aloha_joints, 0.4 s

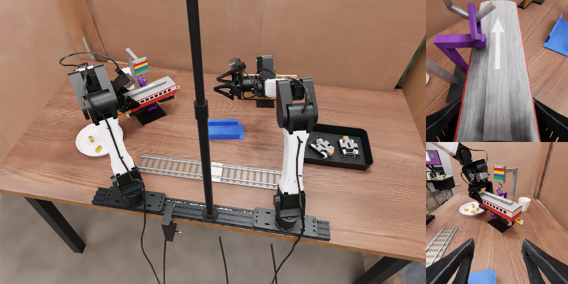R joints 16 115 79 5 -72 -29, 415 35 219, 1 99 -14, 100 0 0, 54. L joints 36 103 72 -48 49 78, 363 366 142, 57 -52 -64, -71 -71 -6, 69. Camera -472 -96 919, 65 11 -75, 17 -99 0
[0.635, 1.789, 1.263, -0.839, 0.857, 1.368, 0.77, 0.278, 2.004, 1.378, 0.093, -1.254, -0.513, 0.60]

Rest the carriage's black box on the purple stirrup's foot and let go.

[0.639, 1.871, 1.336, -0.875, 0.857, 1.377, 0.30, 0.278, 2.004, 1.378, 0.093, -1.254, -0.513, 0.61]
